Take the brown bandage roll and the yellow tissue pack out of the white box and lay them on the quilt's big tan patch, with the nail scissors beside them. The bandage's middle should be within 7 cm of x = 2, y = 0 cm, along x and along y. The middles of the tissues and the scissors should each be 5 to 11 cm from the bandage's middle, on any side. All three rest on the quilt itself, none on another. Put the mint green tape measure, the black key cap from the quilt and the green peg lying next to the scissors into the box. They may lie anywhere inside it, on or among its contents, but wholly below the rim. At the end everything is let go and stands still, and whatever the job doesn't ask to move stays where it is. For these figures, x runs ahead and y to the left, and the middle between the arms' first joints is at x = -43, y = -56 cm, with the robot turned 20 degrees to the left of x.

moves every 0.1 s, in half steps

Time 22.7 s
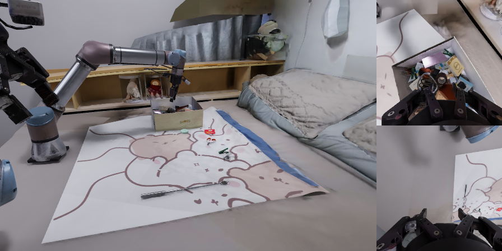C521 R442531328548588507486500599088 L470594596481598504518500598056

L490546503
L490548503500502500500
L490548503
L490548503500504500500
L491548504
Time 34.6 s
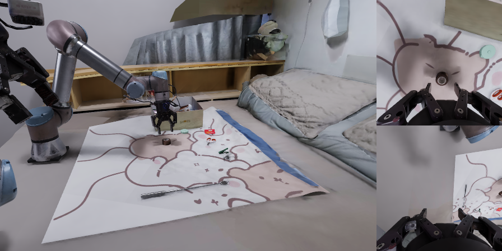C521 R442531328548588507486500599088 L468618511508598484588500547068

L560510580520510506500
L588516624531518510500
L611516662540524514500
L619518689546528518500
L614518696545530520500
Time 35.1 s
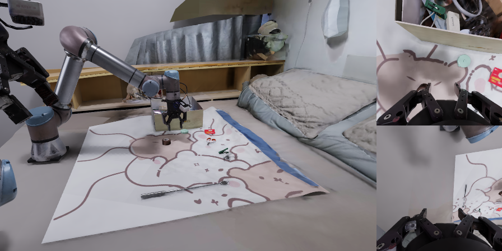C521 R442531328548588507486500599088 L479619527504600497592497540068

L596516682542528522500
L571512644533522518500
L545510598522514514500
L523508558513508509500
L512506530507504505500
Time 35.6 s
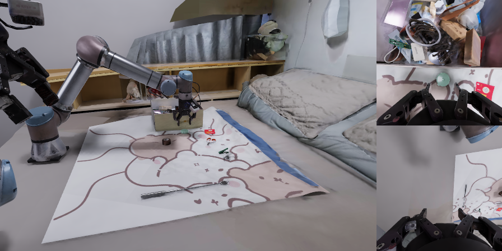C521 R442531328548588507486500599088 L492620550496599516596499528068

L504504513
L501504506
L499504503
L498504501
hold
